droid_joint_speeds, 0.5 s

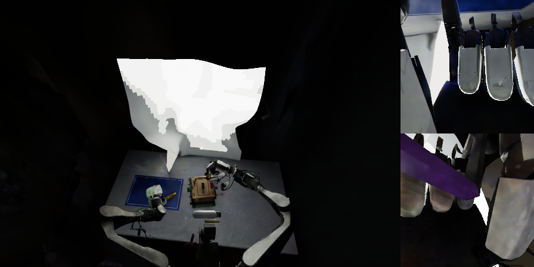R joints -34 -72 89 -33 58 47, 429 -44 250, -51 73 44, -84 -54 -7, 23, tips 43 97 69, 47 47 75, 26 76 6, 41 75 -7, 54 72 -21. L joints 48 -51 41 93 67 -73, 382 249 54, 32 -55 -77, 86 51 -1, 36, tips 45 -102 69, 44 -40 71, 25 -71 7, 30 -78 -18, 50 -69 -22. Camera -42 23 1209, 64 -3 -77, -3 -100 1

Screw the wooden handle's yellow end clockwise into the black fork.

[0.00, 0.00, 0.00, 0.00, 0.00, 0.00, 1.00, 0.000, 0.000, 0.000, 0.000, 0.000, 0.000, 0.000, 0.000, 0.000, 0.000, 0.000, 0.000, 0.000, 0.000, 0.000, 0.15, -0.16, 0.12, 0.10, 0.06, -0.16, 0.63, 0.000, 0.000, 0.000, 0.000, 0.000, 0.000, 0.000, 0.000, 0.000, 0.000, 0.000, 0.000, 0.000, 0.000, 0.000]
